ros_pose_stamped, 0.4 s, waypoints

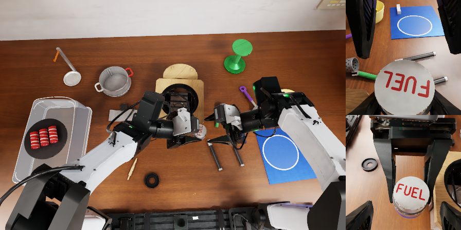R 256 -92 177, -3 86 -50, 100 2 -1, 66. L 260 -55 140, -1 -90 -44, -100 0 1, 44. Camera 67 26 796, 36 -1 -93, -4 -100 0
right_pose: {position: {x: 0.2561, y: -0.0922, z: 0.1773}, orientation: {x: -0.608, y: -0.618, z: -0.345, w: 0.360}}
right_gripper: {position: 0.0655}
left_pose: {position: {x: 0.2602, y: -0.0548, z: 0.1403}, orientation: {x: 0.602, y: -0.596, z: 0.371, w: 0.380}}
left_gripper: {position: 0.0439}

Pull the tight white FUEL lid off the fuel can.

right_pose: {position: {x: 0.2603, y: -0.0689, z: 0.1669}, orientation: {x: -0.608, y: -0.615, z: -0.352, w: 0.358}}
right_gripper: {position: 0.0660}
left_pose: {position: {x: 0.2601, y: -0.0549, z: 0.1404}, orientation: {x: 0.602, y: -0.597, z: 0.371, w: 0.380}}
left_gripper: {position: 0.0000}
